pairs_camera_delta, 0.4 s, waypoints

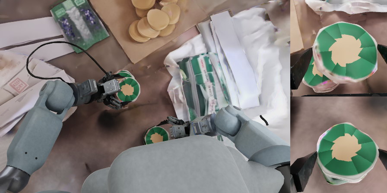R 53 154 1374, -75 25 61, -20 -97 16, 88. L -64 -25 1325, 68 -8 73, 28 95 -15, 90. Camera 1429, 0 -16 -99

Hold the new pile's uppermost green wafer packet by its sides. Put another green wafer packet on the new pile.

R: position x=+0 y=+0 z=+0 grip=-7 | L: position x=+70 y=+146 z=-2 rotation rx=-0.1 ry=+0.0 rz=+0.2 grip=-8
